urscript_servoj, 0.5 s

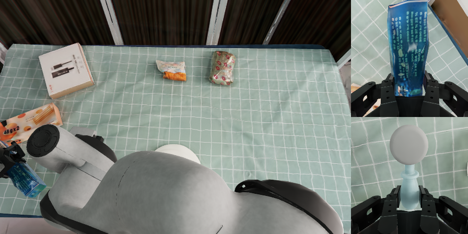R joints 30 31 26 -113 -20 139 31, 356 250 86, 0 0 -100, -14 -99 0, 29. L joints 7 -5 27 -153 5 148 113, 348 480 128, 0 0 -100, -79 61 0, 42. Camera 225 -17 873, 40 2 -92, 6 -100 0
servoj([0.5152, 0.5364, 0.4563, -1.9635, -0.3463, 2.4194, 0.5324]) # right
rq_move(168) # right
servoj([0.1186, -0.0888, 0.4740, -2.6656, 0.0786, 2.5852, 1.9645]) # left
rq_move(130) # left

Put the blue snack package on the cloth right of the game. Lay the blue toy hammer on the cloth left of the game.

servoj([0.5429, 0.6068, 0.4188, -1.9558, -0.3913, 2.4830, 0.5633]) # right
rq_move(255) # right
rq_move(250) # left
